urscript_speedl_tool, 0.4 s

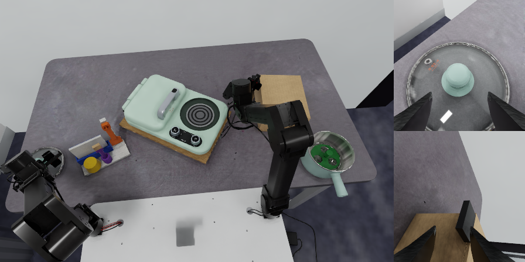R 222 761 656, 37 38 85, 38 -90 23, 35. L -582 791 312, -56 66 50, 67 0 75, 58. Camera 865, -1 87 50, 100 1 0

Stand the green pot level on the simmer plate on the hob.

speedl(in_tool([-0.001, 0.000, -0.028, 0.00, 0.00, 0.00]), a=5) # right
rq_move(150) # right
speedl(in_tool([0.000, 0.000, 0.000, 0.00, 0.00, 0.00]), a=5) # left
rq_move(84) # left
